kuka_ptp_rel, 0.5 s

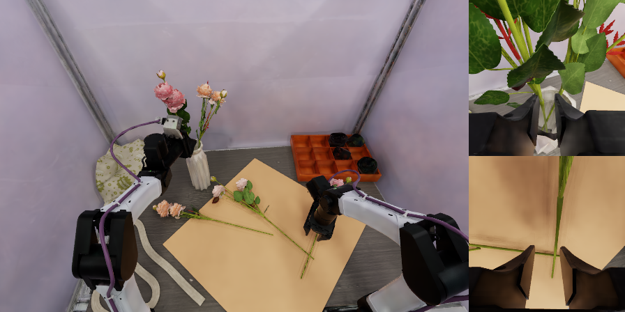R joints 14 91 55 -45 6 47, 259 -229 50, 17 -6 -98, -54 -84 -4, 36. L joints -7 107 77 24 17 -5, 559 186 258, 91 -41 -9, -39 -91 12, 20. Camera -73 48 831, 69 -2 -73, -6 -100 -3

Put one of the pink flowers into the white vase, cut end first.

R: PTP_REL {A1 -0.24, A2 1.30, A3 -1.07, A4 2.31, A5 -0.27, A6 -0.19}
R: GRIP(33.4)
L: PTP_REL {A1 1.06, A2 -10.95, A3 -11.23, A4 -1.82, A5 -0.74, A6 -1.45}
L: GRIP(19.8)
